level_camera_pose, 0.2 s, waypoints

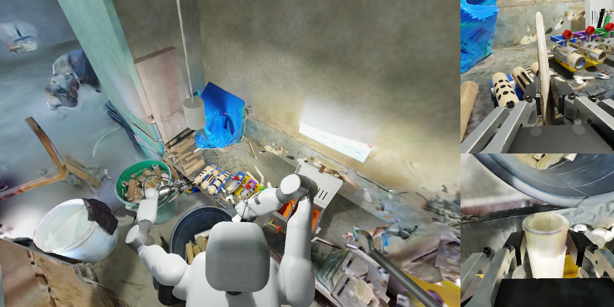R 98 1249 529, 2 96 26, -69 -18 70, 48. L -247 1175 767, 85 24 47, 49 0 -87, 15. Camera 1335, 1 74 67, 100 -1 0
R525812382502596526431482570048 L438794442585524547549500413015

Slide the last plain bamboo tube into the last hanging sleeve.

R527812386501596526431482570005 L438794442585524547549500413000
